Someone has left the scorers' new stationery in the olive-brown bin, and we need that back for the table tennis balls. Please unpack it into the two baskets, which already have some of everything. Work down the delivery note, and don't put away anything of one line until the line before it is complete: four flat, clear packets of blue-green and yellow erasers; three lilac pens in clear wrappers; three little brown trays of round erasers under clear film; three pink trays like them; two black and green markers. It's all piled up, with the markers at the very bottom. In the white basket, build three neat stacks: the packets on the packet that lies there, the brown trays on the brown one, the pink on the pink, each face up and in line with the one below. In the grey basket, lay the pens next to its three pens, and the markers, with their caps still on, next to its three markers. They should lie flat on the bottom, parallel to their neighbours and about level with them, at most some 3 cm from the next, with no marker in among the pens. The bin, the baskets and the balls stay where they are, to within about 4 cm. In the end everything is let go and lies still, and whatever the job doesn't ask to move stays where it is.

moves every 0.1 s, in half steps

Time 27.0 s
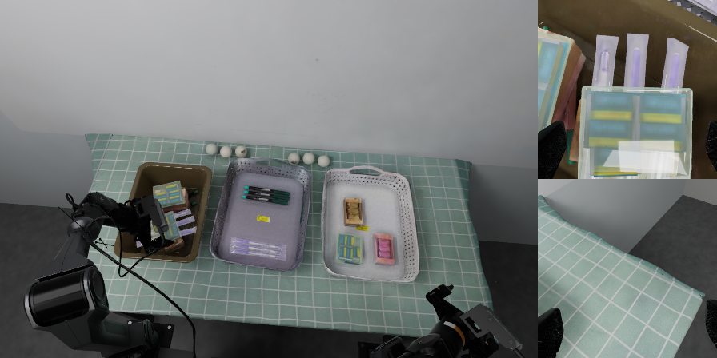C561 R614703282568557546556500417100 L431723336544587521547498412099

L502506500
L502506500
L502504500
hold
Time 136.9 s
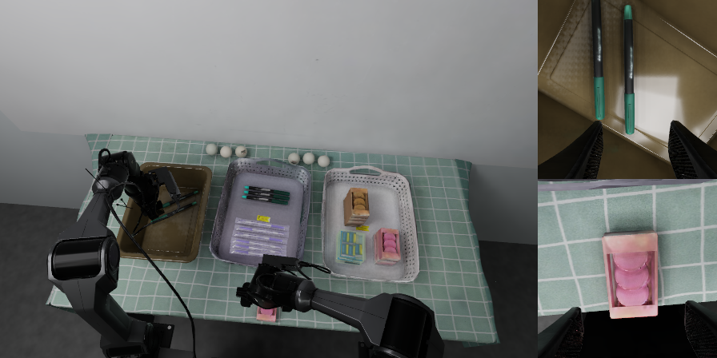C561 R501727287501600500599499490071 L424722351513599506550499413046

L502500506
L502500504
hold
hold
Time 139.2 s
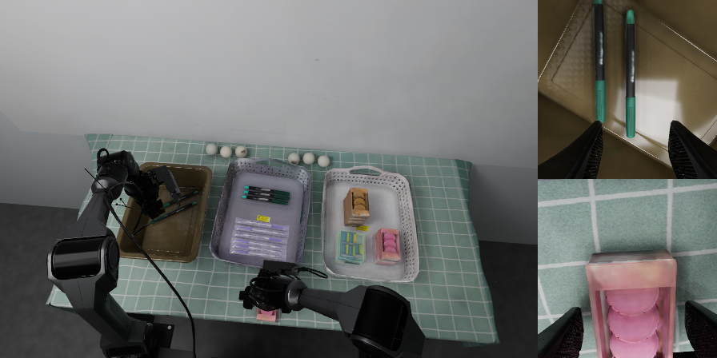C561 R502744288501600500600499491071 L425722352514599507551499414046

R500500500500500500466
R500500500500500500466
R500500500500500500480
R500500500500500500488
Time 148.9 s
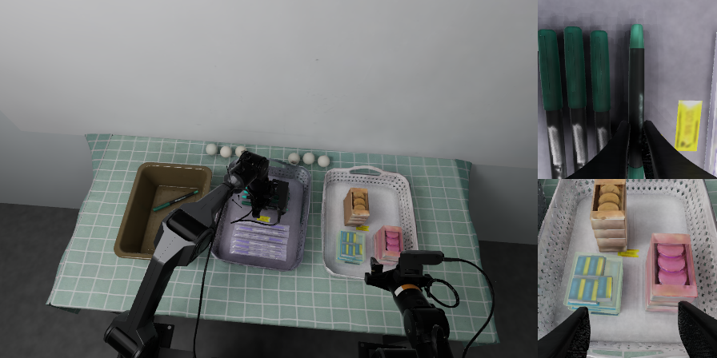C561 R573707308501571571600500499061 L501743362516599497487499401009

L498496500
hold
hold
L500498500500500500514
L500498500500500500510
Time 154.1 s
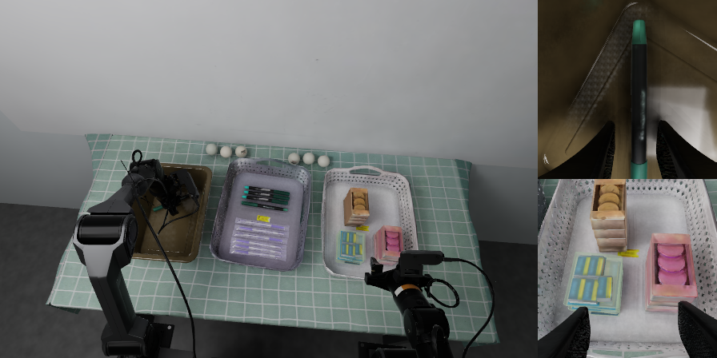C561 R573707308501571571600500499061 L430743366509598516549510413029

hold
hold
hold
L500498500500500500472
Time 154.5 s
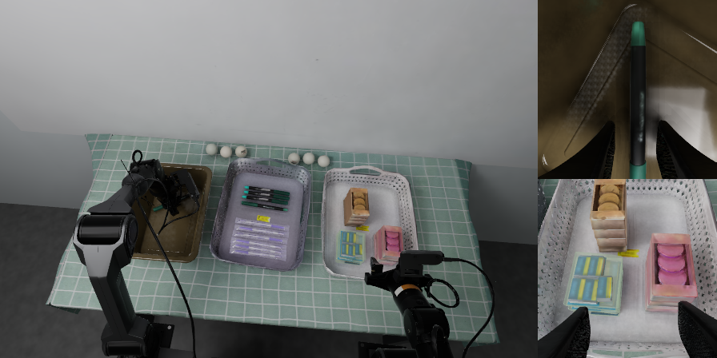C561 R573707308501571571600500499061 L430743366509598516549510413022

L500498500500500500472
L500498500500500500486
L500498500500500500492
L500498500500500500492
L500498500500500500492
L500468500
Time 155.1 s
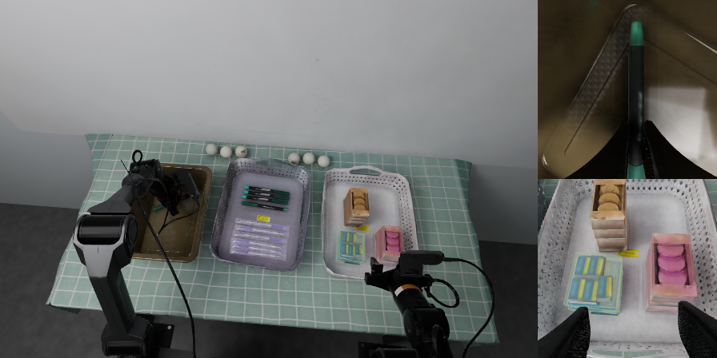C561 R573707308501571571600500499061 L430743366509598516549510413009

L500438500502500500492
L510388497504504500492
L518352495506506500492
L547344489506516500492
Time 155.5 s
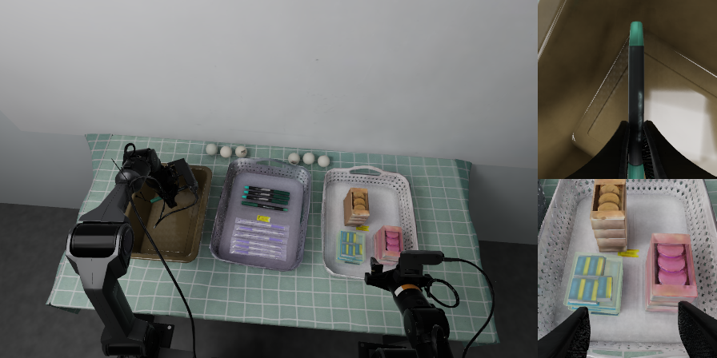C561 R573707308501571571600500499061 L433726367511598519548512413009

L575352481504524502492
L613392475502536502492
L637428472502542502492
L652474471500546504492
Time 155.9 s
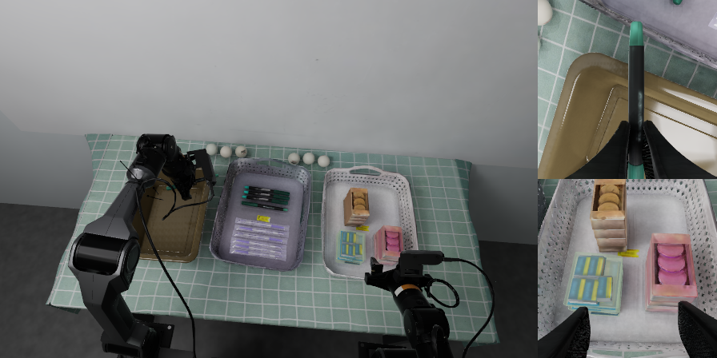C561 R573707308501571571600500499061 L453709364515597520529515405009

L657502472500546504492
L653532475498542504492
L647554479496540504492
L637578484496536506492
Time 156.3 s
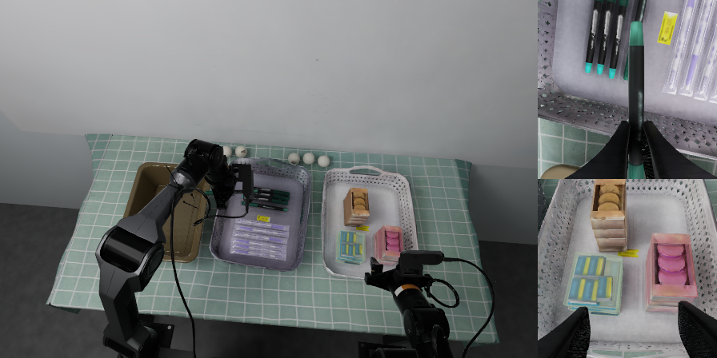C561 R573707308501571571600500499061 L479715358518598512504512401009

L632592490498534504492
L606600497500526504492
L580602501500520504492
L549588507502512502492
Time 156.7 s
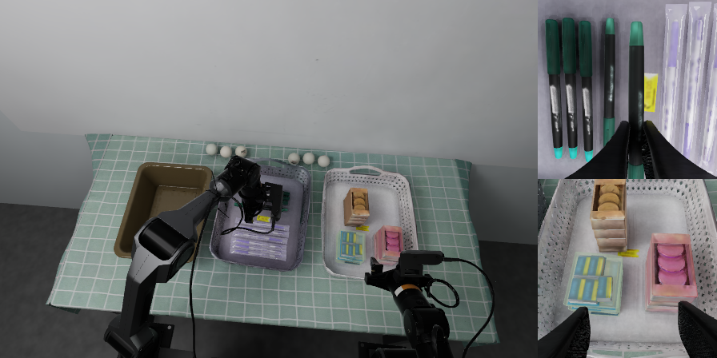C561 R573707308501571571600500499061 L497732355517598507490509401009

L527574510502506500492
L513556513
L504548508
L502530504
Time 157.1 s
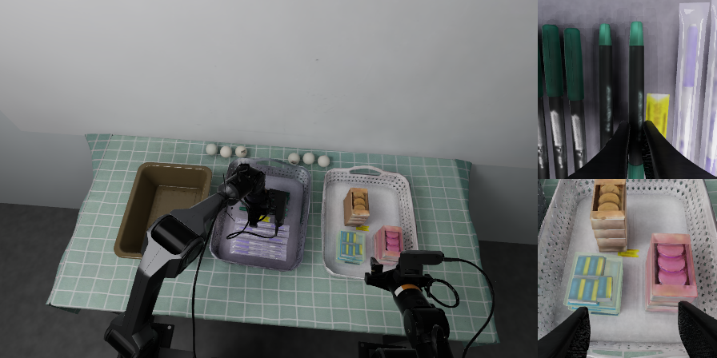C561 R573707308501571571600500499061 L499742356517598507488509401009

L500516502
L500506504
L500504502
hold
L500504502
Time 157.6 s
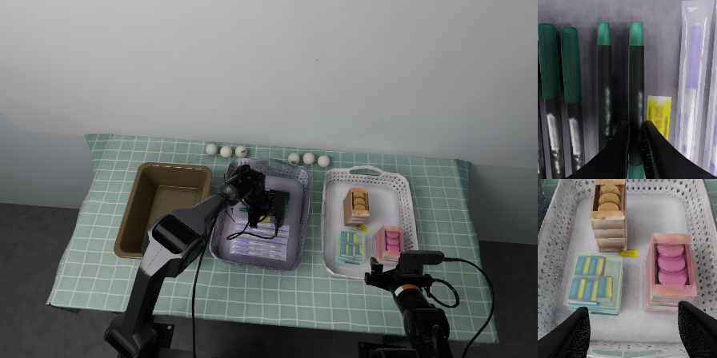C561 R573707308501571571600500499061 L499742356518598508488510401009

hold
hold
hold
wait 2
L500500500500500502514
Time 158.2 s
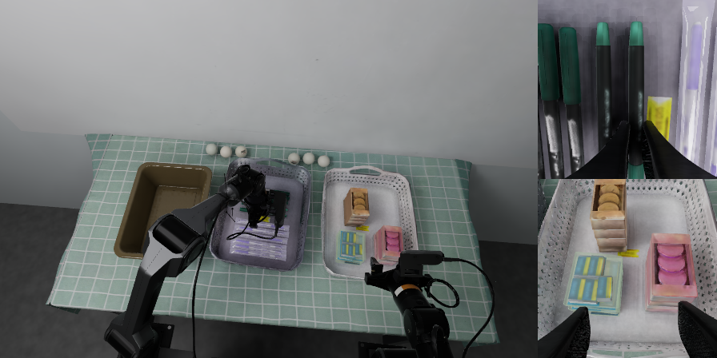C561 R573707308501571571600500499061 L499743356518598507488510401010

L500500500500500502510
L500498502500500502506
L500498502
hold
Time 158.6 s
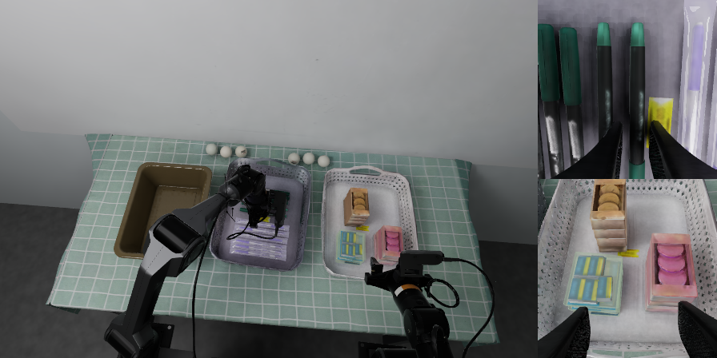C561 R573707308501571571600500499061 L499743356518598508488510401019

hold
L492472493500498500500
L485448483
L467422456507474490540
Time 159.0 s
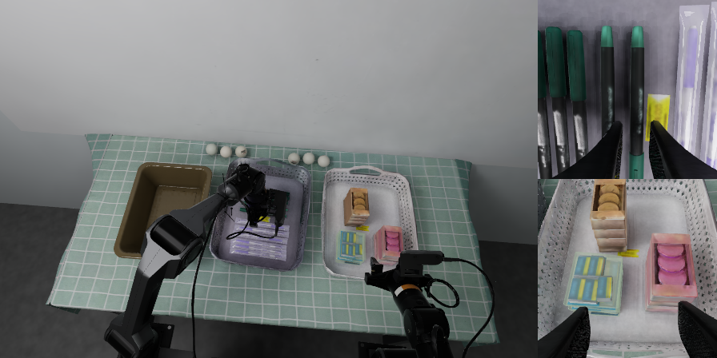C561 R573707308501571571600500499061 L498738355518598509490511401026

L450408435513450479540
L443412425516428467527
L450418433519418457507
L454424435517414447500
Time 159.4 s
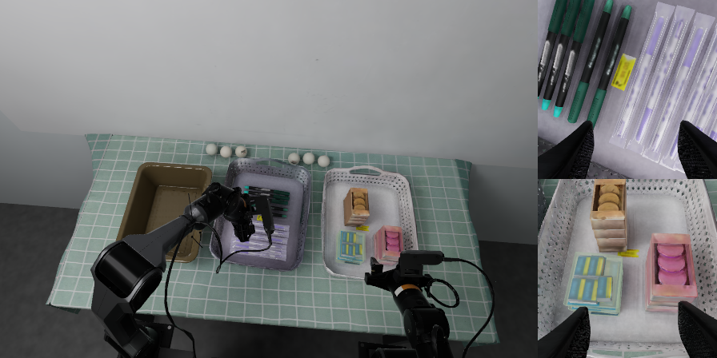C561 R573707308501571571600500499061 L489724343526593525528518406059

L454428435516414439500
L452428433512422435500
L450426431510428435500
L454436439507444445500
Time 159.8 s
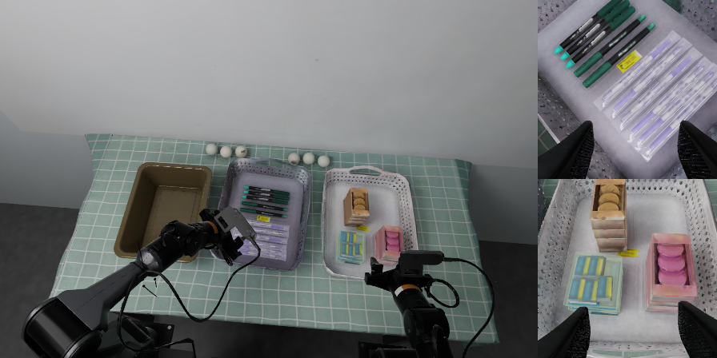C561 R573707308501571571600500499061 L480712330539580546568508427059

L459444448503458458500
L476466469502476474500
L489482487501488486500
L496494498502494494500
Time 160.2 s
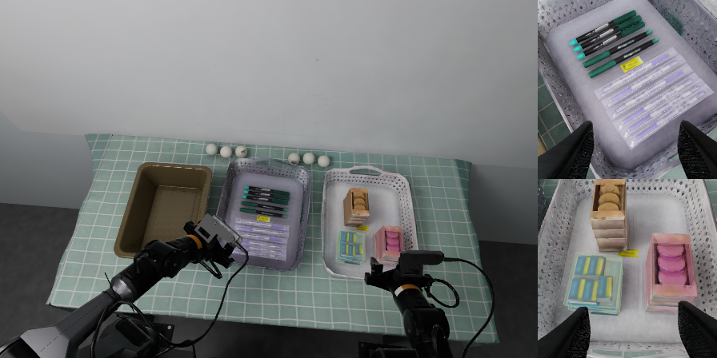C561 R573707308501571571600500499061 L476707325543574552578499437059

hold
hold
hold
hold
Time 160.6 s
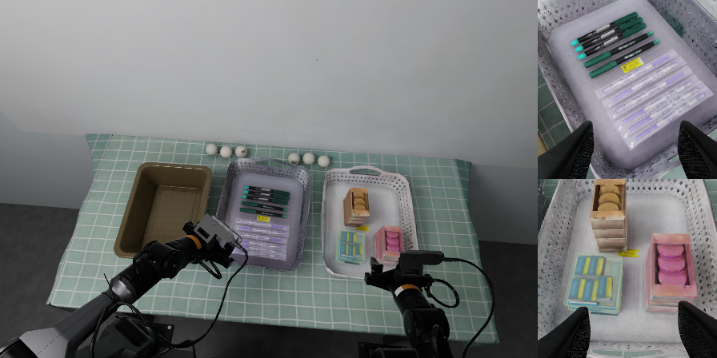C561 R573707308501571571600500499061 L476706325543573553578499438059

hold
hold
hold
hold
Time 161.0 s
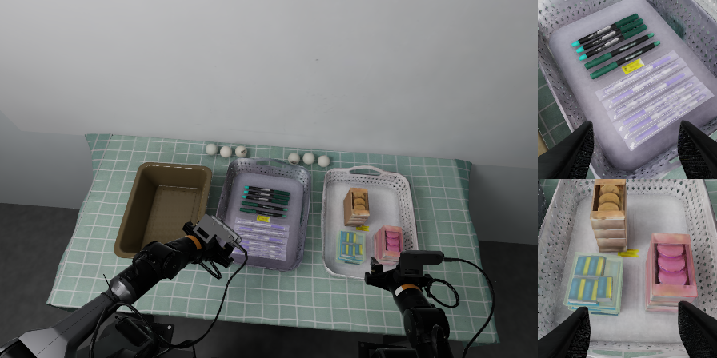C561 R573707308501571571600500499061 L476706325543573553579499438059

hold
hold
hold
hold
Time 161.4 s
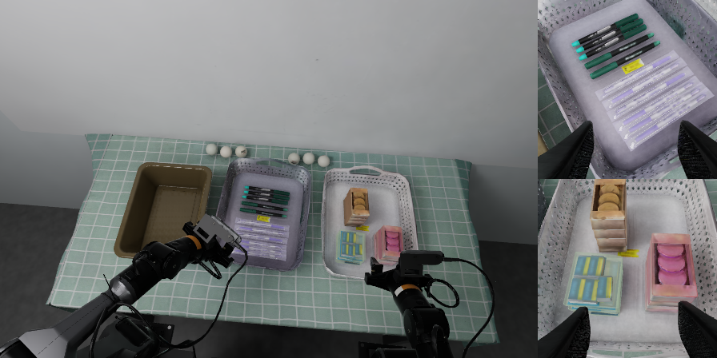C561 R573707308501571571600500499061 L476706325543573553579499438059

hold
hold
hold
hold
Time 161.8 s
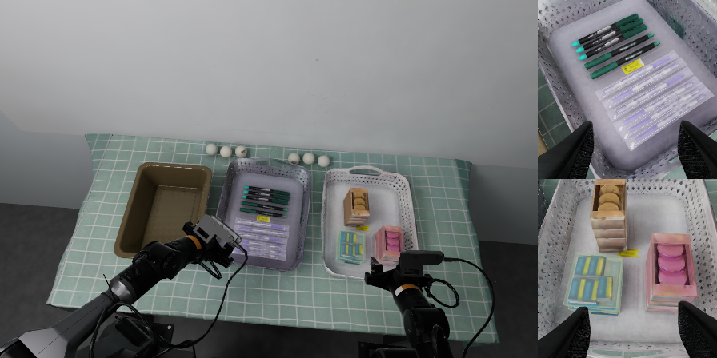C561 R573707308501571571600500499061 L476706325543573553579499438059

hold
hold
hold
hold
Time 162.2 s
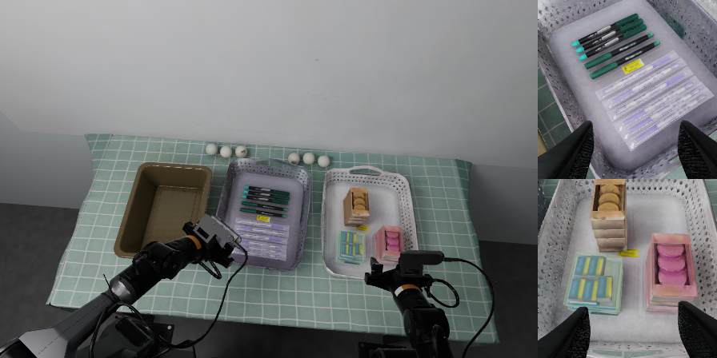C561 R573707308501571571600500499061 L476706325543573553579499438059

done
